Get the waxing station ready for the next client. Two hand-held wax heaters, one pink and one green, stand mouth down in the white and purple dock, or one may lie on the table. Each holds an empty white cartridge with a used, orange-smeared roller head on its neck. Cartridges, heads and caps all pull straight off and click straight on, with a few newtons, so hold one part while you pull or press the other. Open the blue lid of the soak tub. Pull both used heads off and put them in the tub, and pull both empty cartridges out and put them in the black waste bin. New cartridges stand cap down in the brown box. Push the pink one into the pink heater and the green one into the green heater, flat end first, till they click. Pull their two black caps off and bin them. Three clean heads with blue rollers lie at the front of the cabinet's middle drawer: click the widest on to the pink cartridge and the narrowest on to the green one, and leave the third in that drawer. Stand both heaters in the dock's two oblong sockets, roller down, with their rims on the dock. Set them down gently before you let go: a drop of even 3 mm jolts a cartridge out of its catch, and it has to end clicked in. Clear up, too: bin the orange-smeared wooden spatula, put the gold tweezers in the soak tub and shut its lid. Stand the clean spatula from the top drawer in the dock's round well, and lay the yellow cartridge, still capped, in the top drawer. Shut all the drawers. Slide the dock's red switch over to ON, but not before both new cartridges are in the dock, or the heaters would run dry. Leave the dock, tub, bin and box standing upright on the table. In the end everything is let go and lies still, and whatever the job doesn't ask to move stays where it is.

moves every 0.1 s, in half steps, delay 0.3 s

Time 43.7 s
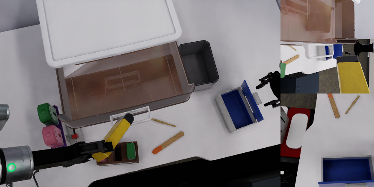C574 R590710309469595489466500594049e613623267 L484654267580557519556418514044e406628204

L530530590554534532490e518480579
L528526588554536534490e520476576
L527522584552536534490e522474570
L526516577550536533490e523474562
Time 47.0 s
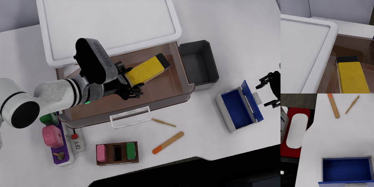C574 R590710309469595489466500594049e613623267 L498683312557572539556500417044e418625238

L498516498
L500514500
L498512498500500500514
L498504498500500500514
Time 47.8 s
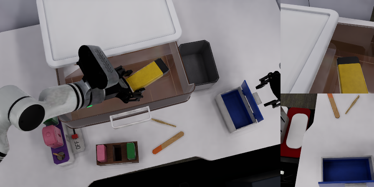C574 R590710309469595489466500594049e613623267 L498689312557572539556500417055e420628236

hold
L498490498
L498478498
L497468503
L497468503
L500468502
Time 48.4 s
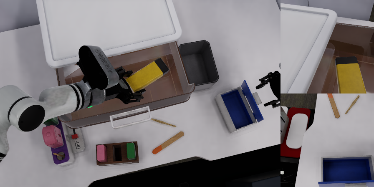C574 R590710309469595489466500594049e613623267 L498689311558572539556499417056e419628236

L500470502
L498468502
L498472502
L498470502
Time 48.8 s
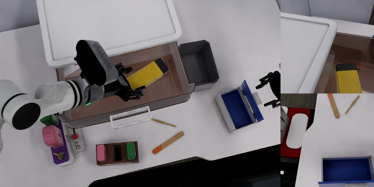C574 R590710309469595489466500594049e613623267 L498682312558572539556500417056e418625238

L498470502
L498468502
L500468502
L500468502
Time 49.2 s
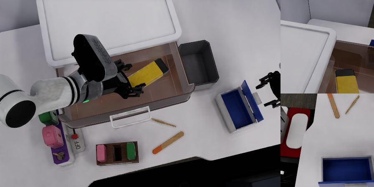C574 R590710309469595489466500594049e613623267 L498677312558572539556500417056e417622239

L498468502
L498470500
L500472502
L500484502
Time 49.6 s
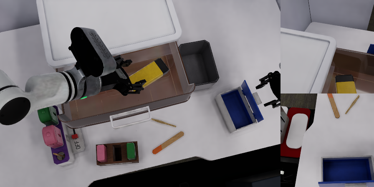C574 R590710309469595489466500594049e613623267 L498671312558572539556500417056e416619240

L498492502
hold
hold
hold
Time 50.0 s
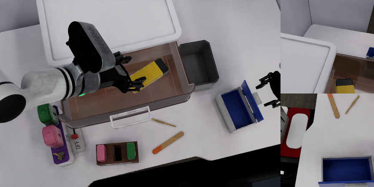C574 R590710309469595489466500594049e613623267 L498667312558572539556500417056e416616241

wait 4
L516500475497506505500e502490509
L544504411488524516500e511466527
L549514341481542533500e519440543
L514526313477546548500e526424549
L469530338485540552500e528426541
L456520399494526540500e519448525
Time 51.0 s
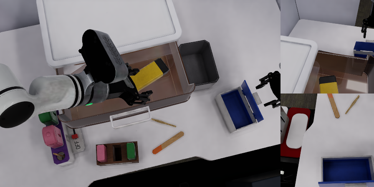C574 R590710309469595489466500594049e613623267 L504667299555578528547499412056e417611244

L473508462498510518500e508478510
L493502494
hold
hold
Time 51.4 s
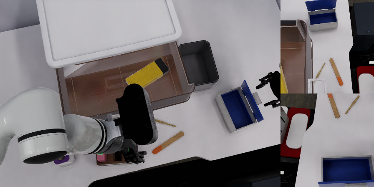C574 R590710309469595489466500594049e613623267 L500671271534594509526500403056e421600251

hold
L498514500
L500526502
L500530498
L502530498
L502530498
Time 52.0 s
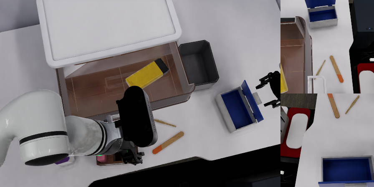C574 R590710309469595489466500594049e613623267 L499673271533594509525501403056e421600251

L502530498
L500524498
L499518506
L499518514
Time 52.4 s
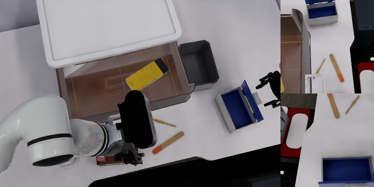C574 R590710309469595489466500594049e613623267 L499679271533594509525501403056e421603251

L496512520
L495504523
L495502525
L496500530
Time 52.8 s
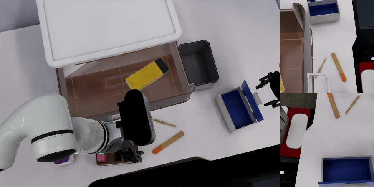C574 R590710309469595489466500594049e613623267 L499682273533594509525501403056e421606250

L496498530
L496498530
L496498530
L496500528
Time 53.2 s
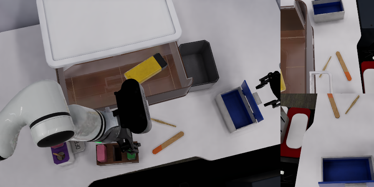C574 R590710309469595489466500594049e613623267 L497683278533594508525500403056e422606251

L496500528
L496498528
L496498530
L496498530
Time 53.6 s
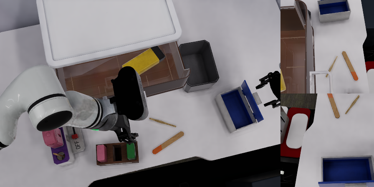C574 R590710309469595489466500594049e613623267 L496683284533594509525500403056e423605251

L496500530
L496500530
L496500530
L496498526
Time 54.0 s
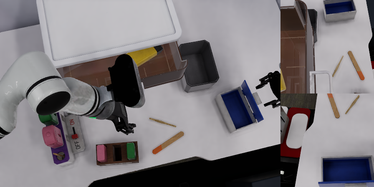C574 R590710309469595489466500594049e613623267 L494683290533594509525500403056e424605252

L496498526
L498500528
L496500530
L496498530
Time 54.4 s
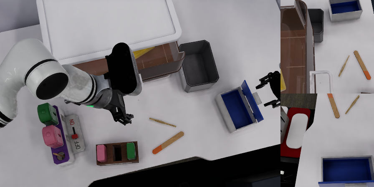C574 R590710309469595489466500594049e613623267 L493683295533594509525500403056e426605254

L496498530
L498500530
L498500528
L496500526
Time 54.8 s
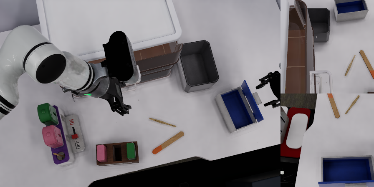C574 R590710309469595489466500594049e613623267 L491683301533594509525500403056e429605255

L497498522
L498498518
L501500516
L501500516
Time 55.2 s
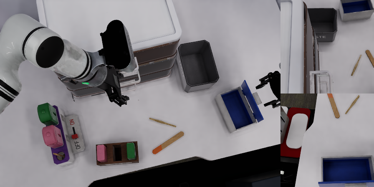C574 R590710309469595489466500594049e613623267 L490683306533594509525500403056e432604257

L502500511
L503500505
L504500499
L506498493
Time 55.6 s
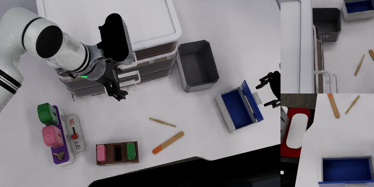C574 R590710309469595489466500594049e613623267 L489683309533594508525500403056e434604258

L503500486
L499502487
L501494486
L501484484
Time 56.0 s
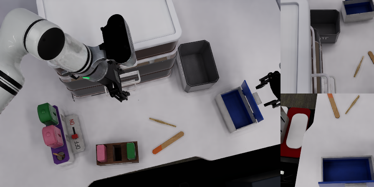C574 R590710309469595489466500594049e613623267 L491683308533594509525500403056e434604258

L502480482
L501480484
L502488490
L498496498
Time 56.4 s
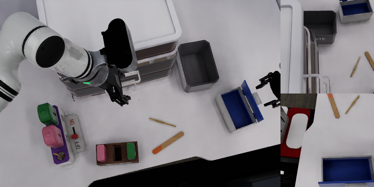C574 R590710309469595489466500594049e613623267 L491680305533594509525500403056e431603257

hold
hold
hold
hold
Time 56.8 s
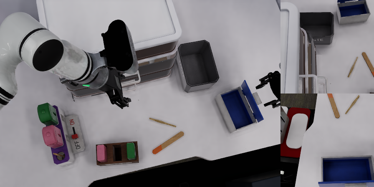C574 R590710309469595489466500594049e613623267 L491678303533594509525500403056e430602256

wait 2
L498502498498498500500e502504500
L495504493495490503500e504512501
L488508489492480509500e508522500
L485512484492474510500e512530501
L476512487491468512500e513534499
L469508491491462512500e517536498
L468504495493458513500e517536498
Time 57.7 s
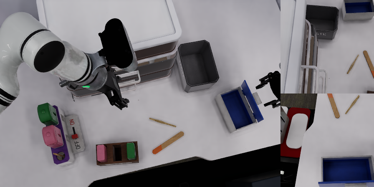C574 R590710309469595489466500594049e613623267 L489679302529595509536498407056e431605256

L470504498496460511500e515532497
L476502499498468508500e511526496
L484502499499480504500e505518495
L497502497500494502500e502508498
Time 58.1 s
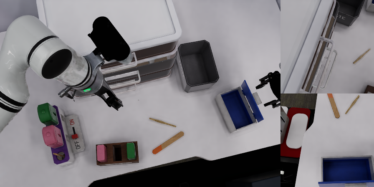C574 R590710309469595489466500594049e613623267 L483680301517598510563497422056e433611256

hold
hold
hold
hold
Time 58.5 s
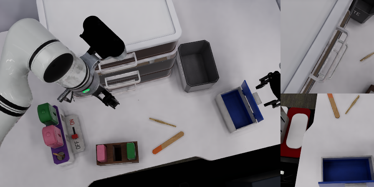C574 R590710309469595489466500594049e613623267 L480680301513598511572498431056e434615255

hold
L483508504498486500500e495506495
L433530514494452499500e483520484
L372558515487414501500e470534469
L329580496481390504500e464542459
L317588467480388508500e463542453
L338580447479404510500e468536456
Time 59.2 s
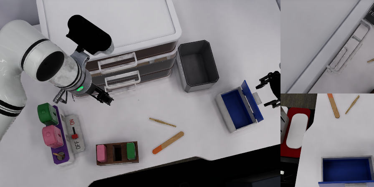C574 R590710309469595489466500594049e613623267 L471684303511599511587496450056e432617253

L395552455486438507500e480522471
L459520481495476503500e490508488
L492502498
hold
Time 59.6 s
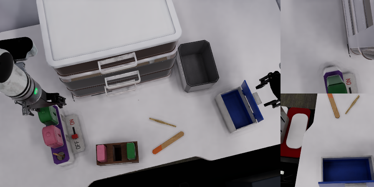C574 R590710309469595489466500594049e613623267 L438700296500600501598500521056e426625245

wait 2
R491494504504486499500e497496505
R463480510511448496500e490486520
R432464514518408494500e478474536
R418454509520392492500e472466543
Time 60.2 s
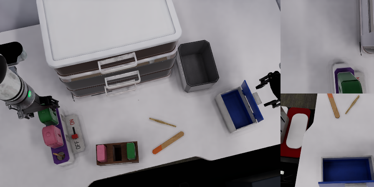C574 R590710309470595489465500594049e612623267 L435702295499600500596501527056e425626244

R431460497516400493500e474468537
R459474493508432493500e480476524
R484488497503472497500e491488512
R496496501502494500500
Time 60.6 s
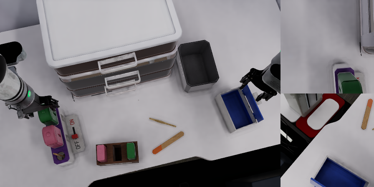C574 R578704309483597485415494553049e609619273 L435701295499600500596501527056e425626244

hold
hold
hold
hold
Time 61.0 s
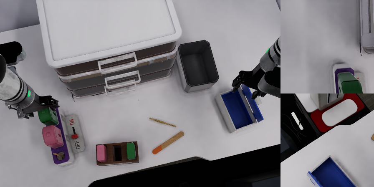C574 R574702309488598484406494534049e607616276 L435701295499600500596501527056e425626244

R494506501500494500500e493502503
R472524498502480500500e480510508
R440546495503460503500e458520514
R412562491505440505500e439528518
R393572485509426506500e422532518
R378578478511414504500e411532516
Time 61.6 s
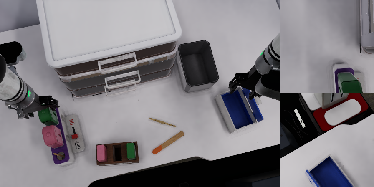C574 R571705309490598484403494523049e603618277 L435701295499600500596501527056e425626244

R373578471511406504500e399530511
R370572466513402505500e397526502
R377562463516404503500e401522495
R387552463516410503500e408518488
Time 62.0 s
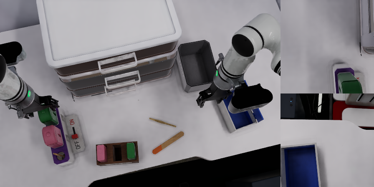C574 R550721305496599486406491466049e588623280 L435701295499600500596501527056e425626244

R405542467514422503500e421514485
R428528472510440500500e440510485
R457516482506464499500e463506490
R481506492502486500500e486502497
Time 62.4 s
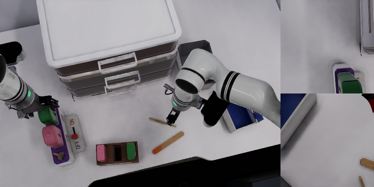C574 R527733299500600496450496414049e570628279 L435701295499600500596501527056e425626244

hold
hold
hold
hold
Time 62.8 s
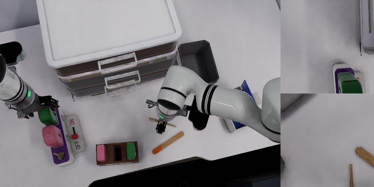C574 R520736295500600499470499405049e563629277 L435701295499600500596501527056e425626244

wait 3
R500512500500500500476
R500524500500500500476
R500530498500500500485
R499530496
R499530494
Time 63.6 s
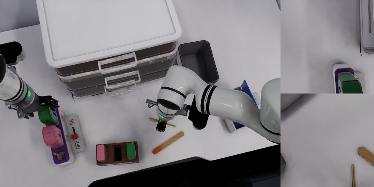C574 R520737296500600500470500404041e562629277 L435701295499600500596501527056e425626244

R499524494
R499516496
R498514498
R497512497500500500474
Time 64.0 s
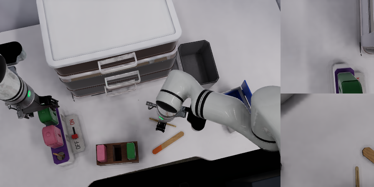C574 R520744296500600500471500404026e559632274 L435701295499600500596501527056e425626244

R497510495500500500474
R498506498500500500487
R498504498500500502495
R498490498500500502495
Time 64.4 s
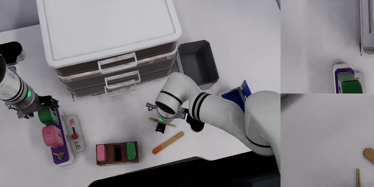C574 R520746296501600500471500404010e557633272 L435701295499600500596501527056e425626244

R498478498500500500495e516482520
R502472500e515478524
R501470504
R502470502
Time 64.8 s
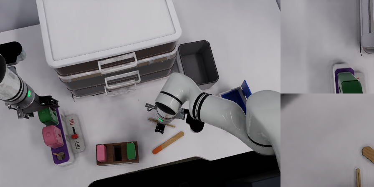C574 R519745295500600500471500404007e558632273 L435701295499600500596501527056e425626244

R503480503
R503480503
R502474500
R502470500
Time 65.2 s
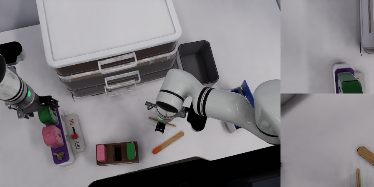C574 R519740295500600500471500404007e561629277 L435701295499600500596501527056e425626244

R502470502
R502470502
R502480502
R502492502
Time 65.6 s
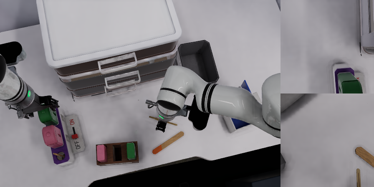C574 R519735295500600500471500404007e563626279 L435701295499600500596501527056e425626244

hold
hold
hold
R506500499500504498495e504502499
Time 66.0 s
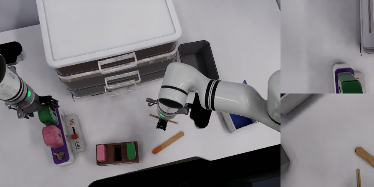C574 R520732296500600500471500404007e564625280 L435701295499600500596501527056e425626244

R528504502501512494495e511508496
R558508504505520487495e522518492
R586510510508530481495e529526488
R601510514511538478495e534532483
R617506519516546475495e538536477
R625500519522550474495e540538474
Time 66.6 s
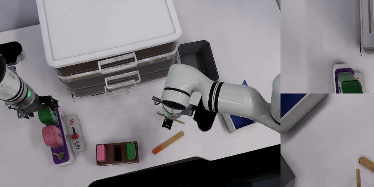C574 R527732297507600503460505408007e567627279 L435701295499600500596501527056e425626244

R629492520526552475495e541536470
R625484517527552477495e539534470
R618478513527550479495e535530469
R603476508527544481495e529524471
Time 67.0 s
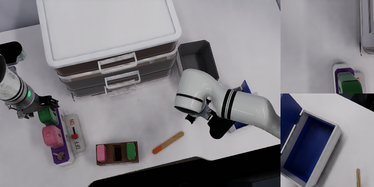C574 R552732302527596511434527430007e574634275 L435701295499600500596501527056e425626244

R580480501521534486495e519518478
R546488496512520492495e511512486
R519496496503508497495e503504495
R504500499
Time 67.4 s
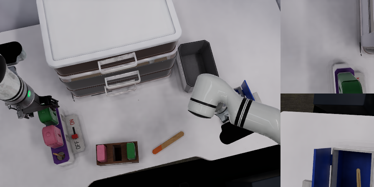C574 R574727306545588517420548464007e581639269 L435701295499600500596501527056e425626244

hold
hold
hold
R500506500
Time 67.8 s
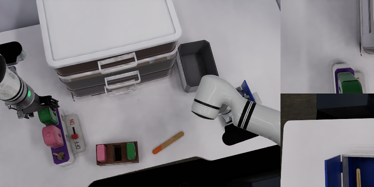C574 R579726305548586517419551471007e582640268 L435701295499600500596501527056e425626244

R500512500
R502520502
R505526503
R506528501
R506530499
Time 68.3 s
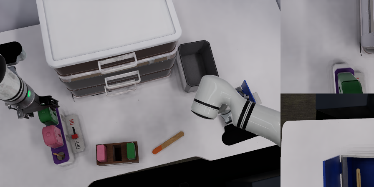C574 R579727305548586517419551471007e582640268 L435701295499600500596501527056e425626244

R508530500
R508530500
R508528500
R506528499
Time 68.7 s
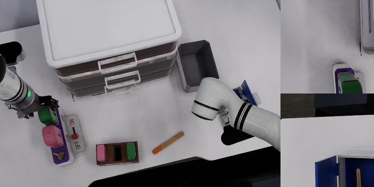C574 R580733306548586517419551471007e580641267 L435701295499600500596501527056e425626244

R500526498
R493516496500500502514
R493508496500500502512e499496506
R493510496499500504510e501496506
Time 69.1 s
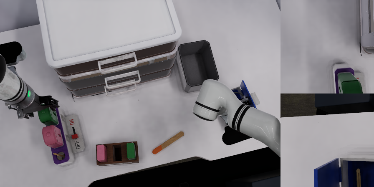C574 R582738307549585517420552471007e579642266 L435701295499600500596501527056e425626244

R493510496499500504510
R493510496499500504510
R491498496499498504510
R489486496499500504510
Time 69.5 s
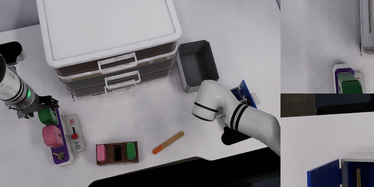C574 R582738307550585517420553471007e578642267 L435701295499600500596501527056e425626244

R491478496500500502508
R495474497
R491474496
R493476494
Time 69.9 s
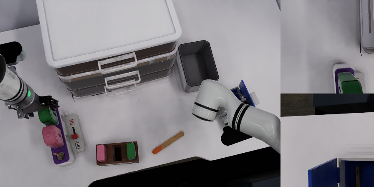C574 R581736307548586517420552470015e579641267 L435701295499600500596501527056e425626244

R497474497
R497474497
R496476499
R498486502
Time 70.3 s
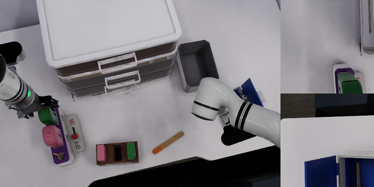C574 R579731306548586517419551470017e581640268 L435701295499600500596501527056e425626244

R500494500
hold
hold
hold
